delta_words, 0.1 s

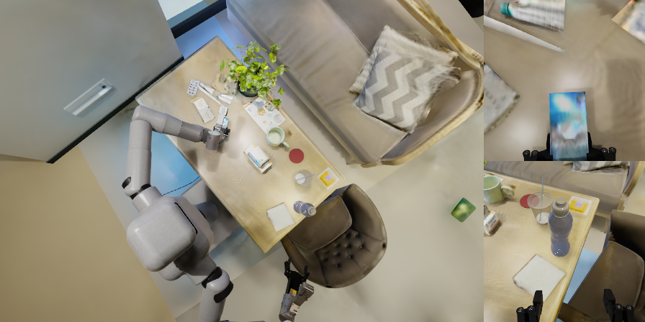R 253 1060 -314, 37 59 72, 89 1 -46, 70. L -96 1322 366, 12 87 48, 97 1 -25, 33. Camera 1366, 1 99 13, 100 -1 0

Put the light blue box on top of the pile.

L right 15 up 21 near 10 cw 8 tipright 1 close 6
